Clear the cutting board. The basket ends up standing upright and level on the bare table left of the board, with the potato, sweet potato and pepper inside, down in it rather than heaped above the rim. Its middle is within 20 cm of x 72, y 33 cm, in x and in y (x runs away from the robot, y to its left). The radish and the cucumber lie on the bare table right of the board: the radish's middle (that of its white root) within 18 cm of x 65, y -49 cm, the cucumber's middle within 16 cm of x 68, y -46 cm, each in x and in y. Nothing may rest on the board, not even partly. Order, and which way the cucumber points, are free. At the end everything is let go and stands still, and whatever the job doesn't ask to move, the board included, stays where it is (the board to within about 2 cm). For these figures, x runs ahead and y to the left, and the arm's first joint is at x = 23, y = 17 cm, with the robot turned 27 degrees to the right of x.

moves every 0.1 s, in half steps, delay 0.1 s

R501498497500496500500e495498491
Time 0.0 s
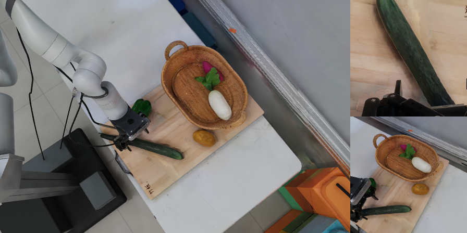C577 R468753288523591465434489426088e393613347

R501494491501488497500e481490467
R501490485502476495500e462482435
R501488485503468492500e444480410
R505488490503464490500e436482394
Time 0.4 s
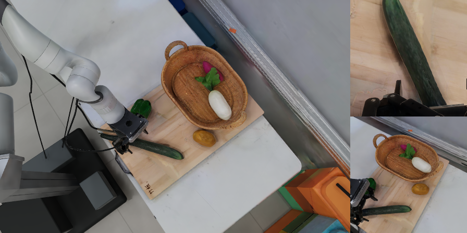C577 R468752285530590470446490416088e387611338

R508490499505462490500e431488389
R511492511504462488500e434496397
R509492513504470488500e445500418
R506494515503480492500e463502448
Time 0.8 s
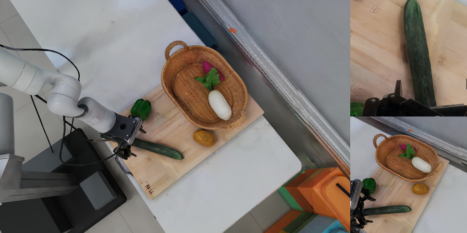C577 R470750286543588480470493405088e377609321

R503496507503494497500e484502476
hold
hold
hold
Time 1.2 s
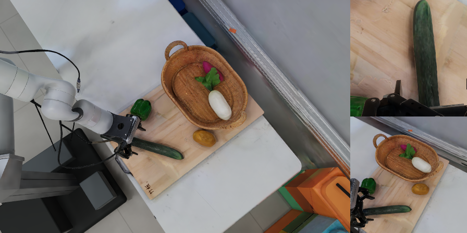C577 R471750287545587483472495404088e374609316

hold
R500512500
R500524500
R496532501
R496534500
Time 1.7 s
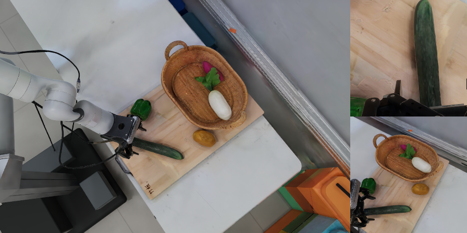C577 R471752287546587483472495404088e376610316

R496534500
R496534501
R494534502
R496528500
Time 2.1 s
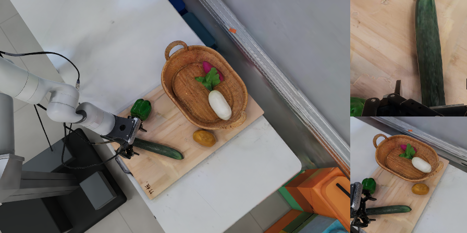C577 R471758287546587483472495404088e381611316

R496522500
R497518499
R497512499498500501460
R497506499498500501460
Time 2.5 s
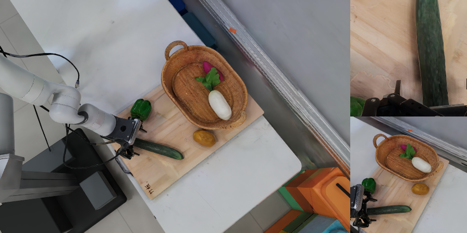C577 R470762287545587482472495404078e385612316

R500502500500500500460
R500500500500500500460
R500500500500500500460
R500500500500500500466
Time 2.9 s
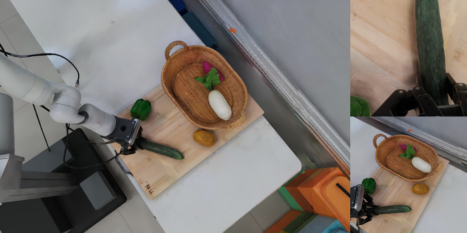C577 R470763287545587482472495404034e385613316

R500500500500500500468
R500500500500500500469
R500500500500500500469
R500488500
R500476500
R502468499
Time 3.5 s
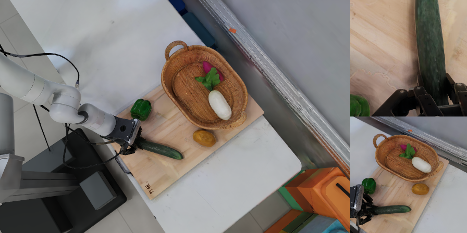C577 R470762287545588482472495404032e384612316

R506464500
R504466500
R504468500
R504468500
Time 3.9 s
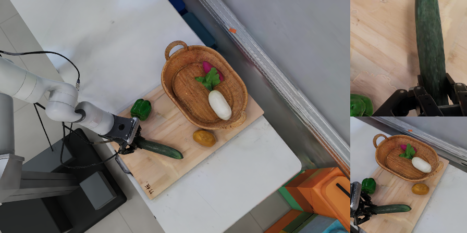C577 R470756287545588482472495404032e378610317

R504466500
R504464500
R504464500
R504466500
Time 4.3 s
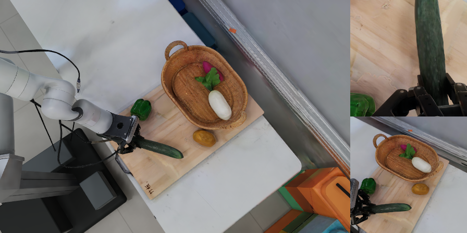C577 R470749287545588482473494404032e373609317

R504468500
R503480501
R503490501
R503498501
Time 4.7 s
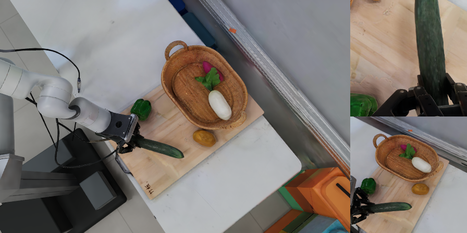C577 R470746287545587482473494404032e370609317

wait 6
Re500500500
R505500496e506502498
R509502490499500503490e512502498
R515504483e522504496
R520506479500498504490e529506493
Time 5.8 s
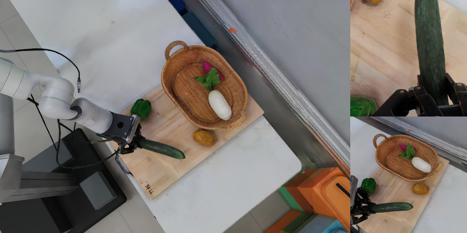C577 R472745286545588482473494404032e371609317

R523506476498498507490e535510491
R527508470498498507490e541512490
R533510470498496507490e546514491
R536514467498496507490e551516489
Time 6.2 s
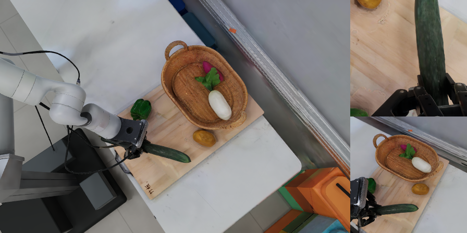C577 R477746281542589482475492403032e378611315

R538516466498496507490e555520487
R541516467501494508490e557522487
R545516467501492508490e561526485
R548518464500492506490e563530484
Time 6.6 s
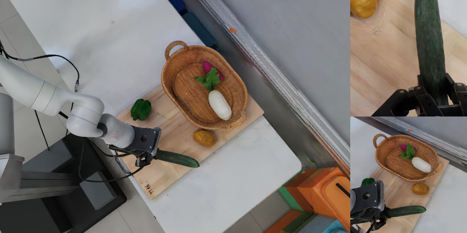C577 R485748276538591484481491402032e388615313

R550520468500492506490e563532484
R552522469502490506490e564536482
R558522471502488506490e566540481
R557522469501488504490e564544482
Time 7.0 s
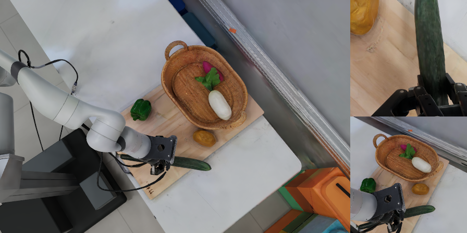C577 R496751270536593488489492401032e400621310

R558522473503486503490e562546483
R559520475503484501490e561548481
R559520475502482499490e557550482
R559520480502482499490e555552481
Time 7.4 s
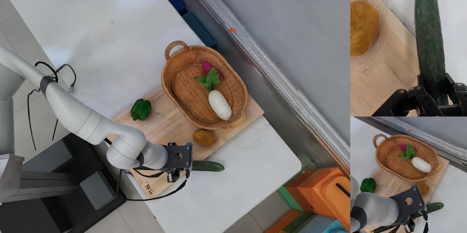C577 R509754266537593494501494400032e412630306

R559518480502482499490e553554482
R557516482501480497490e550554481
R556516485500478496490e545552483
R553516486500478496490e540552482
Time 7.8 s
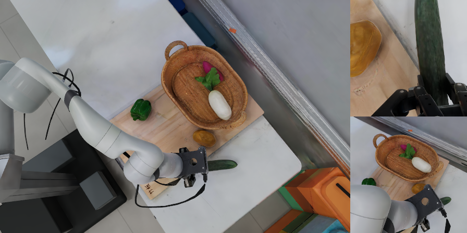C577 R523756264540592502518495402032e422641302

R549514488498480494490e537550484
R545512489498480494490e533548485
R541510495498480494490e530546484
R538508494498480494490e526544484
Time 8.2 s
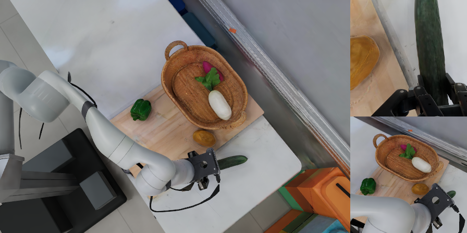C577 R531757263543590507531493405032e428649299

R533508496500482494490e522542485
R529508497498482494490e521538488
R522508496496484495490e515532490
R519506499499488496490e513526491
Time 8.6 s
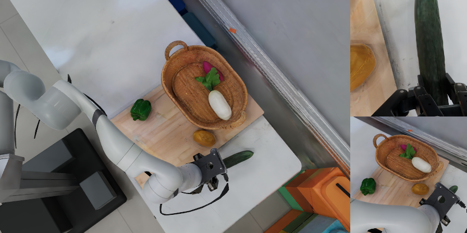C577 R539758263546588512545489411032e433657297

R515504501499490496490e510522492
R510504498499492496490e507516495
R504504499e505510496
R499502496e503506497
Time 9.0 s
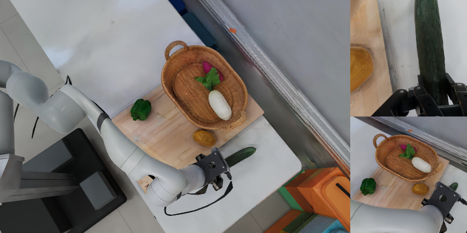C577 R542758263548587515549488414032e434660296

R499502498
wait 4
R500512500
R500524500
R498532501
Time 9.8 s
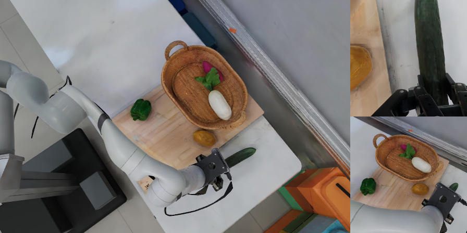C577 R542759263548587515549487414032e435661296

R498534501
R500532500e518518512
R500526500e519518516
R494526496
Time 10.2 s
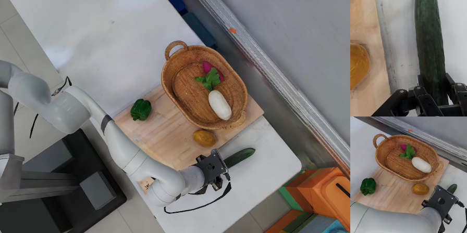C577 R542764263548586515549488414032e436663296

R496514500499500503521
R498504501500500500521
R501500502500500500518
R500500500500500500505
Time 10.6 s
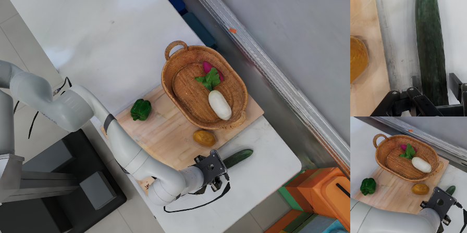C577 R541767262548587515549488414049e438664297

hold
hold
hold
R500488500500500500536
R500476500500500500536
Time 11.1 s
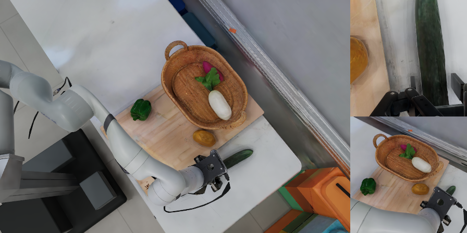C577 R541767263548587515549488414057e437664297

R500468500500500500525
R500468500498500501507e506496515
R499468498e508498516
R501470497
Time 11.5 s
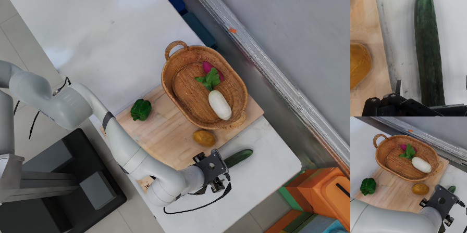C577 R541761263547587515549488413087e437662298

R502470499
R502468499
R499478498
R499490498
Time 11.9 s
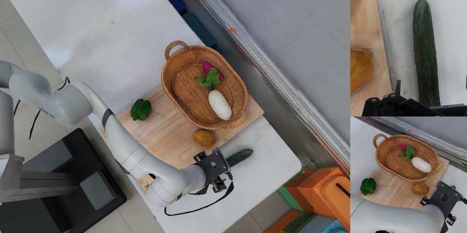C577 R542755263548587515549488413087e438662300

Re507506506
Re507508506
hold
hold
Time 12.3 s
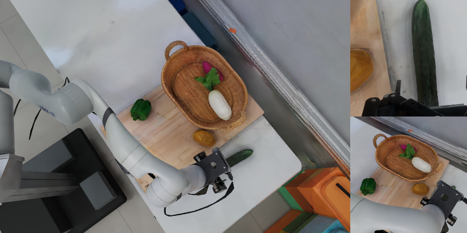C577 R542754263547587514549488413087e438662301

hold
hold
hold
hold
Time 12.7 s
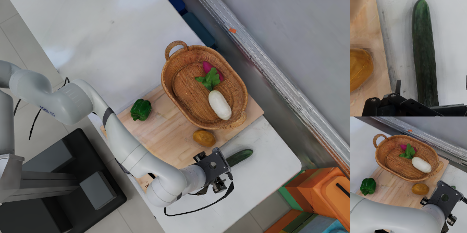C577 R541755262547587514549488414087e438662301

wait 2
R499500503500498500500e499500496
R497498503499494498500e494492496
R494494507497490497500e487482494
R489490511494486496500e481472495
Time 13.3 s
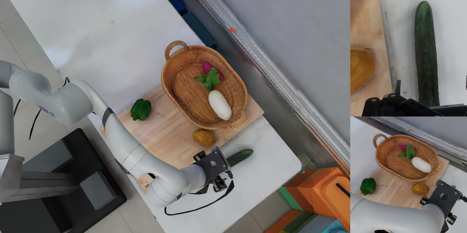C577 R541754263547587515552486416087e437660300

R487484522492480495500e474464495
R486480531492476495500e469458493
R489476545491470493500e464456490
R490472553487464490500e460452490
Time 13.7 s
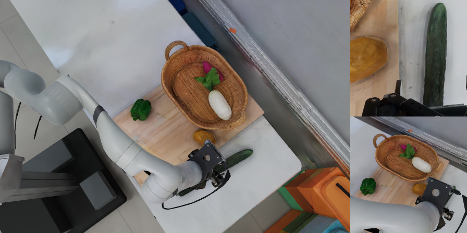C577 R538752268547587516564479426087e432654299

R487468561487462490500e453450490
R488462569485460489500e451450489
R492458574483458485500e449452490
R494454578483456485500e451456489
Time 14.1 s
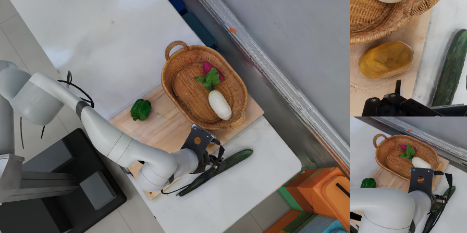C577 R536747281549585520581465453087e423644297

R493452576483458485500e453462488
R494452573483460485500e455466489
R493454565485464484500e460470490
R496460555488470485500e467476491
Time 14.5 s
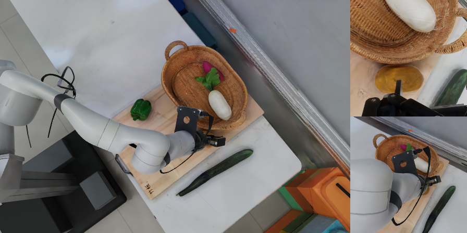C577 R534738295551583524586452483087e415637296

R496468540490478491500e476484492
R497480525493486494500e485492495
R500490511499494496500e493496498
hold
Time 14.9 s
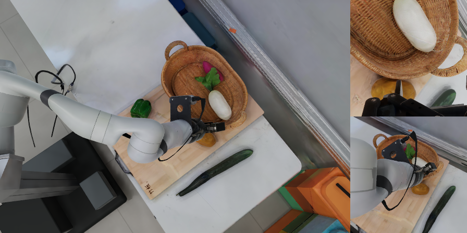C577 R534734300552582525585447495087e411635295

hold
hold
hold
R504504511496494501500e510504505
R514518537490478502500e532516516
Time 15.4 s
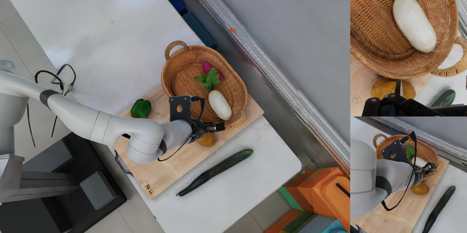C577 R534734300552582526585448495087e412635295

R524536568482458503500e558532527
R528554588478446504500e576548535
R525562593480446503500e579556538
R518562581484454504500e566552532
